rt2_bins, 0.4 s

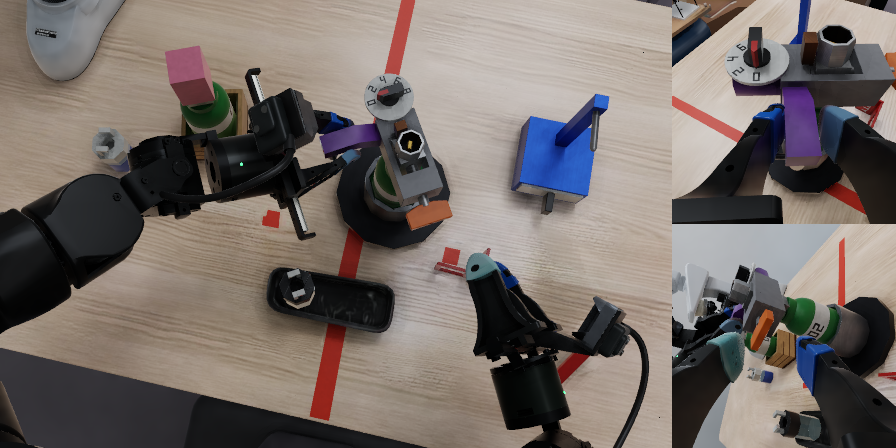R 238 -109 179, 83 52 -17, 11 -45 -88, 35. L 336 39 179, 46 -80 -39, -87 -50 0, 18. Camera 128 11 821, 19 4 -98, 19 -98 0

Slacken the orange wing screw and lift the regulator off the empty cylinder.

0 128 147 120 195 141 119 155 128 128 128 128 128 128 255
